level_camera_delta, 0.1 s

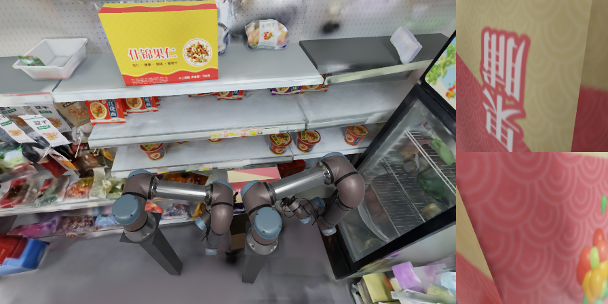R 299 1233 767, -65 -34 68, -63 -25 -73, 88. L 31 1244 731, 66 -32 68, -70 4 71, 88. Camera 851, 0 77 64, 100 0 0

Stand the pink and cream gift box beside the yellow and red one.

R517428469500502501499 L524427475501504499499
